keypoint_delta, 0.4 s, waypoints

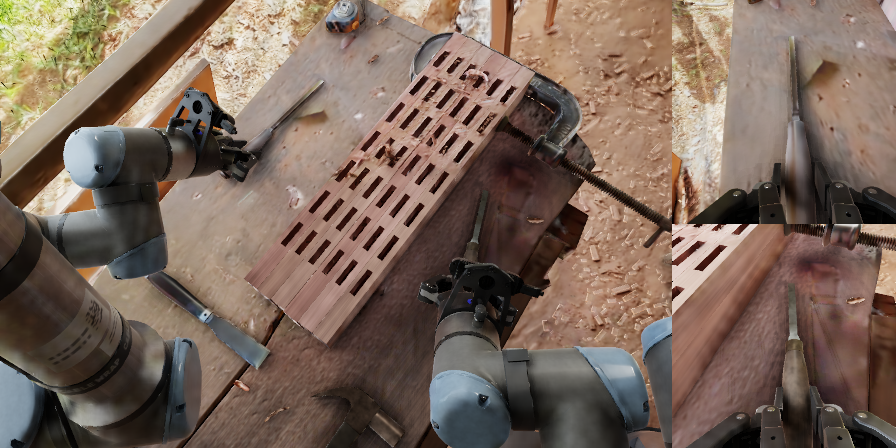R 157 734 171, 20 77 61, 95 0 -31, 26. L -204 737 412, 40 80 45, 75 0 -66, 34. Camera 751, -6 94 34, 100 6 0

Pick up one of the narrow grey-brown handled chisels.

R500497500525500492475500508 L501496499473500523524500478
